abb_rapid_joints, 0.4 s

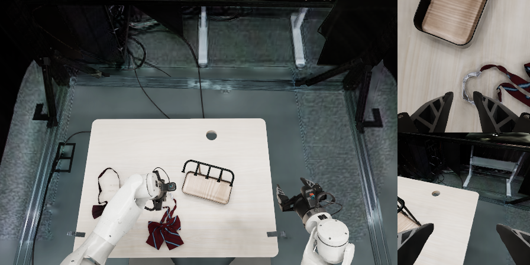R joints -114 -82 124 -135 -10 49 55, 358 -303 274, 80 21 -57, 27 -96 2, 82. L joints 74 -57 -54 -93 39 35 -71, 389 144 56, 14 -19 -97, -99 -11 -12, 27. Camera 80 -2 1312, 41 0 -91, 0 -100 0
T_ROB_R: MoveAbsJ [-114.0,-82.1,124.3,-134.6,-10.0,49.0,54.5], vmax, fine, tool0;
T_ROB_R: g_MoveTo 82.4;
T_ROB_L: MoveAbsJ [73.7,-57.3,-54.2,-93.2,39.0,35.3,-70.7], vmax, fine, tool0;
T_ROB_L: g_MoveTo 27.0;

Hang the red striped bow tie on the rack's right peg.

T_ROB_L: MoveAbsJ [73.5,-61.2,-53.1,-85.6,39.3,32.0,-66.1], vmax, fine, tool0;
T_ROB_L: g_MoveTo 26.1;
